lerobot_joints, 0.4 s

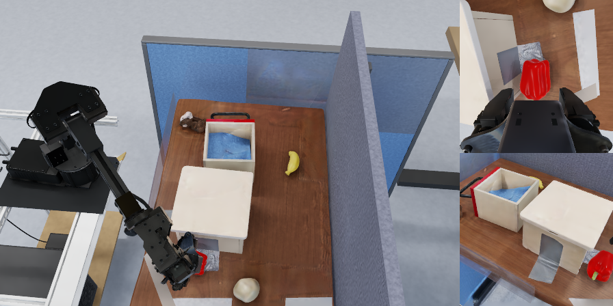R joints -41 27 -5 19 80 -42, 300 -198 92, 3 35 -94, -7 -93 -35, 55. Camera 430 -474 834, -10 58 -81, 99 16 -1
{"j1.pos": -41.3, "j2.pos": 27.4, "j3.pos": -4.6, "j4.pos": 18.9, "j5.pos": 80.2, "j6.pos": -42.0, "grip.pos": 98}

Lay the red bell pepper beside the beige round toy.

{"j1.pos": -40.9, "j2.pos": 28.7, "j3.pos": -2.4, "j4.pos": 20.0, "j5.pos": 77.8, "j6.pos": -41.3, "grip.pos": 99}
